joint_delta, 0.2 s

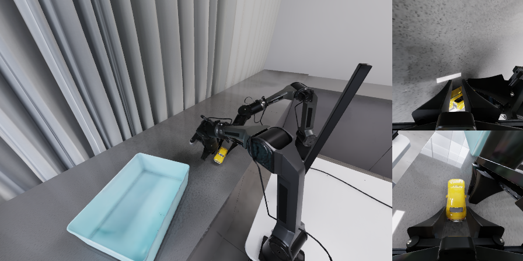R joints 31 111 -71 58 40 -115, 330 31 26, 12 68 -73, 95 14 29, 42. L joints -21 112 -82 -31 58 -3, 365 76 37, 5 -47 -88, -3 -88 47, 20. Camera 105 584 533, 49 -67 -55, -81 -59 0

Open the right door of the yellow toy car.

R500500500500500500495 L496495515486502505499
